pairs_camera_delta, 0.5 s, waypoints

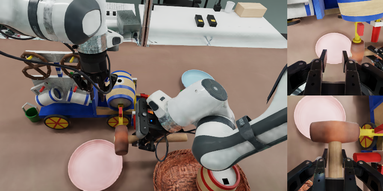R -26 157 683, -56 49 67, -6 -83 56, 30. L -152 4 629, -8 77 64, 100 7 4, 28. Camera 745, 10 -66 -75

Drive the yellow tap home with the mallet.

R: position x=+41 y=-3 z=-33 rotation rx=-0.2 ry=+0.2 rz=+0.3 grip=-30 | L: position x=-61 y=-16 z=-67 rotation rx=+2.1 ry=+11.7 rz=+10.1
